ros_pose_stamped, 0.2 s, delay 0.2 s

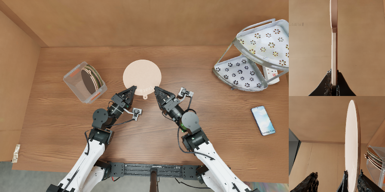R 348 -17 308, 76 65 2, 1 2 -100, 44. L 367 88 290, 81 -58 -1, 0 2 -100, 4. Camera 152 -10 945, 27 7 -96, 3 -100 -6
right_pose: {position: {x: 0.3485, y: -0.0169, z: 0.3084}, orientation: {x: -0.637, y: 0.293, z: -0.294, w: 0.650}}
right_gripper: {position: 0.0439}
left_pose: {position: {x: 0.3669, y: 0.0875, z: 0.2902}, orientation: {x: -0.322, y: 0.633, z: -0.624, w: 0.326}}
left_gripper: {position: 0.0039}

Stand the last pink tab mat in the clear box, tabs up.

right_pose: {position: {x: 0.2995, y: -0.0770, z: 0.2983}, orientation: {x: -0.639, y: 0.293, z: -0.295, w: 0.647}}
right_gripper: {position: 0.0443}
left_pose: {position: {x: 0.3885, y: 0.1032, z: 0.3332}, orientation: {x: -0.404, y: 0.594, z: -0.623, w: 0.311}}
left_gripper: {position: 0.0000}
